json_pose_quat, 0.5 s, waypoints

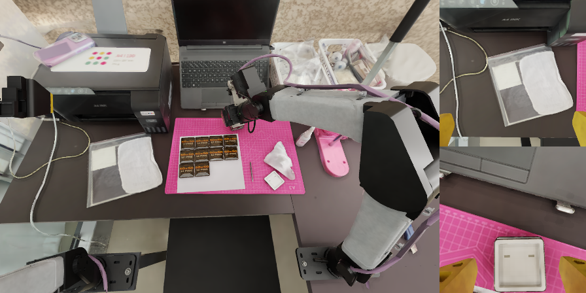R 454 -82 65, 54 16 -83, 30 -95 1, 63. L 285 358 313, 47 2 -88, 2 -100 -1, 94. Camera 56 0 562, 48 -3 -88, -3 -100 2
{"right": {"position": [0.454, -0.082, 0.065], "rotation": [0.041, -0.944, -0.149, -0.290], "gripper": 0.063}, "left": {"position": [0.285, 0.358, 0.313], "rotation": [0.008, -0.970, -0.007, -0.242], "gripper": 0.094}}

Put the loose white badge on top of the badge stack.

{"right": {"position": [0.392, -0.112, 0.099], "rotation": [0.018, -0.967, 0.002, -0.255], "gripper": 0.064}}
